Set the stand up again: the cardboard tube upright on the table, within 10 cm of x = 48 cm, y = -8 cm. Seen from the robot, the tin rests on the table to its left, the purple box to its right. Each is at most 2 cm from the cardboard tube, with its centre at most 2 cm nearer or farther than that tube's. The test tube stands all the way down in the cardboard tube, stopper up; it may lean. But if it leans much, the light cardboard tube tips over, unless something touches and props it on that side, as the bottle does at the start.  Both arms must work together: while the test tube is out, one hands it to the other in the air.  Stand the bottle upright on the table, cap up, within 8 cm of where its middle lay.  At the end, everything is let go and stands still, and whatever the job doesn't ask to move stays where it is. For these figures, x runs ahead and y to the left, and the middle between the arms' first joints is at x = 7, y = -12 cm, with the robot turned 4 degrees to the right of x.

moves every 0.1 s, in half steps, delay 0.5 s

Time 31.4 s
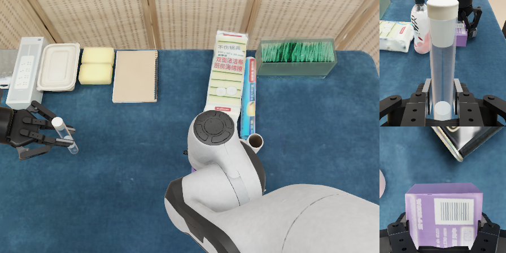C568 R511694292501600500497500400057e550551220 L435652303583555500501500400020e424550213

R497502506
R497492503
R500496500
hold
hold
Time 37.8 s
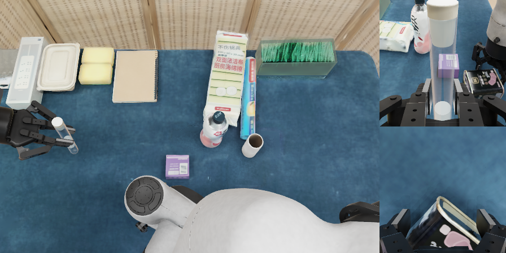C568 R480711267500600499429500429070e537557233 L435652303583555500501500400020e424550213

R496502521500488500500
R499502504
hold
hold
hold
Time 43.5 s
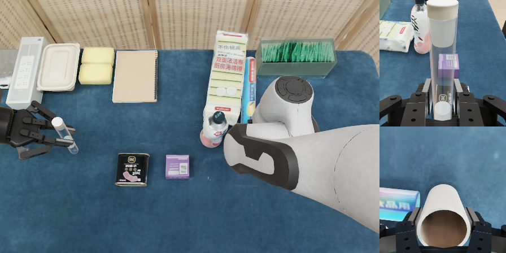C568 R552696313500600500500500400045e557553230 L435652303583555500501500400020e424550213

R397504431
R393502441
R384502450
R378504474
R377506490
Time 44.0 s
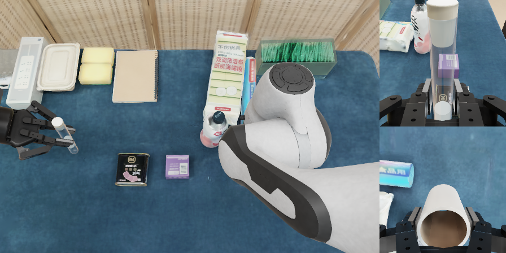C568 R537680304501600499501499400045e561549212 L435652303583555500501500400020e424550213

R374506512
R376504519
R389502523
R403504520
R437506514
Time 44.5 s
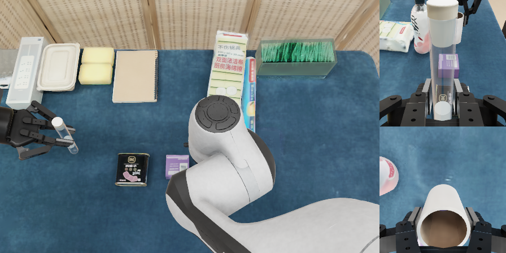C568 R510681293501600500501500400045e557550211 L435652303583555500501500400020e424550213

R462510508
R490506502
R496500501
hold
hold
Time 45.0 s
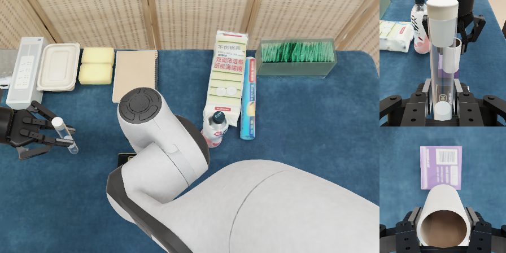C568 R480683298500600500501500400045e545552224 L435652303583555500501500400020e424550213

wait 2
R500522500
R500546500
R499566501
R497564503
R494540503
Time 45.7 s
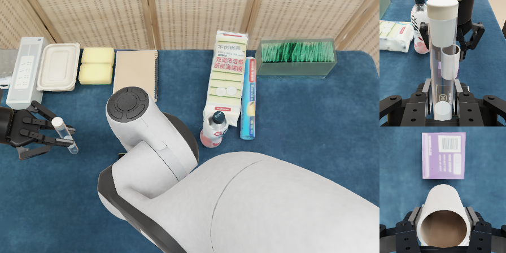C568 R479684298500600500500500400045e542554227 L435652303583555500501500400020e424550213

R490526502
R492510503500500500530
R496504501500500500530
R500500503500500500530
R501500501500500500521
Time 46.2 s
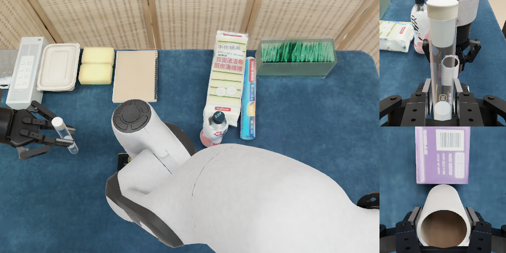C568 R478696298501600500500500400045e538557233 L435652303583555500501500400020e424550213

R501500501500500500513
hold
hold
hold
hold
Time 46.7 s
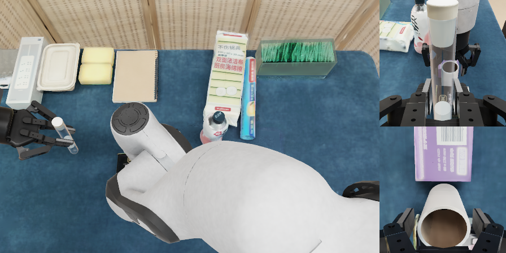C568 R477698298501600500500500400067e536558235 L435652303583555500501500400020e424550213

R500474500
R500448500
R507414496 L521502498501500499490
R514402491 L545506496500500494490
R546428481500504520500 L580512491501500487490
R577456472502510538500 L596516490501500484490
R615484464504514551500 L609516488501500482490
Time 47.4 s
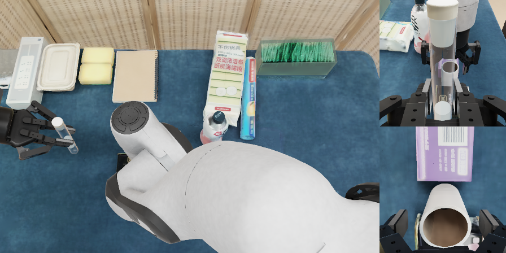C568 R477695298501600500500500400075e538557233 L435652303583555500501500400020e424550213

R618482458505514552500 L613514489501498482490
R604478461505512552500 L606514491503498483490
R603480463505510549500 L599516490501498484490
R579484473504508537500 L572510494500500489490
R555488481502506527500 L551510496501500493490
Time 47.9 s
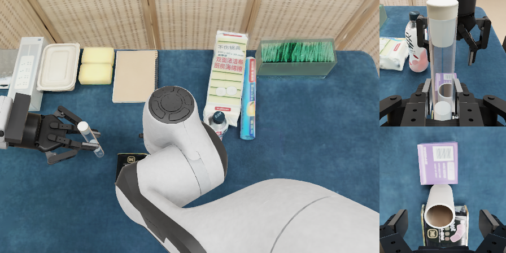C568 R489677295483599501495501400075e553551215 L452654300589546500500500400020e425550212

R521494493502502510500 L520504502
R506500497e493500493 L506502500
R496502499e486496500
hold
hold
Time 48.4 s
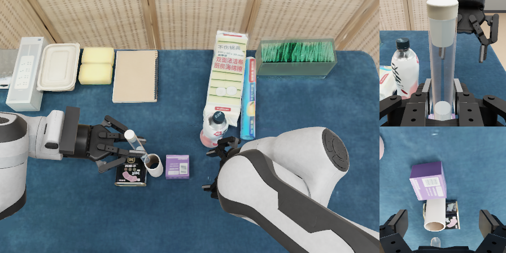C568 R515672287446584509484500401075e576552193 L476657298594534500500500400020e426550214

hold
hold
hold
hold
hold
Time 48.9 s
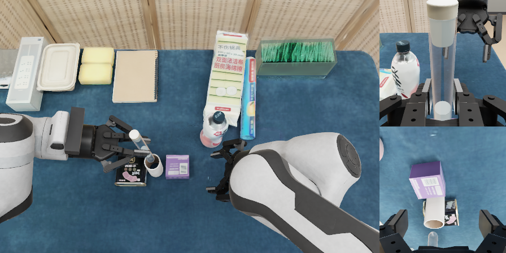C568 R517672286444582510484500401075e578553190 L478657298594533501501500400020e427550217

hold
L500520500
L500538500
L497564500500500494490
L497572503500500492490
L496578504500500492490
L497578506501500493490
L501560504503500494490
L500548503501500496490
L501530504
